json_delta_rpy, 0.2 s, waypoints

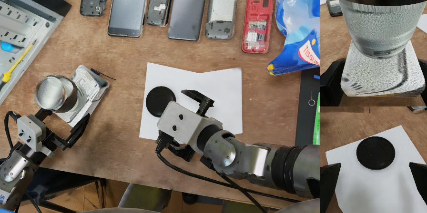R 194 -8 41, 41 73 -54, 87 -50 -1, 80. L 203 207 38, 78 -52 -36, -55 -83 0, 67. Camera 162 -197 709, 6 31 -95, 2 -95 -31

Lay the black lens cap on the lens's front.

{"right": {"position": {"x": 21.6, "y": 33.1, "z": -24.6}, "rotation": {"roll": 2.7, "pitch": -2.4, "yaw": 0.0}, "grip": 1.00}, "left": {"position": {"x": 0.1, "y": 0.3, "z": -0.6}, "rotation": {"roll": -0.3, "pitch": 0.0, "yaw": 0.1}, "grip": 0.61}}
